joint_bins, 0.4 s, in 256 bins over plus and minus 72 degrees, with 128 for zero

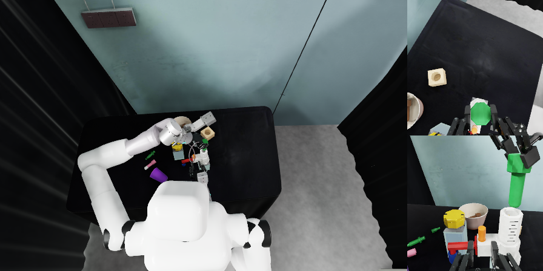R joints -29 10 -35 -123 -7 7 -23, 361 -20 178, 96 23 -14, 23 -97 1, 27. L joints -93 28 77 -105 -116 65 30, 420 -60 306, 27 -50 -82, -88 -48 0, 32. Camera -96 -48 1296, 49 -1 -87, -1 -100 1

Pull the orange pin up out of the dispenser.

128 128 128 128 128 128 128 93 129 129 129 126 130 127 128 0
